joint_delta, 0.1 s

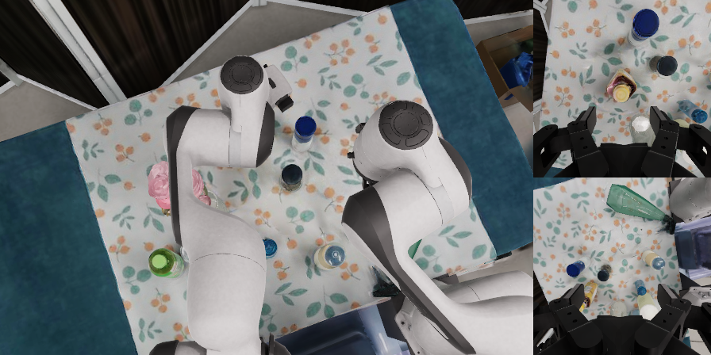R joints 3 -40 15 -127 10 88 71, 306 -104 474, 0 0 -100, -98 19 0, 85. L joints -20 -3 -1 -121 -1 119 7, 496 59 297, 1 -1 -100, -96 -29 0, 62. Camera 156 137 1591, 17 -6 -98, -30 -95 1

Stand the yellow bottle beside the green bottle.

R500500500500500500500499 L499512499471503535481501
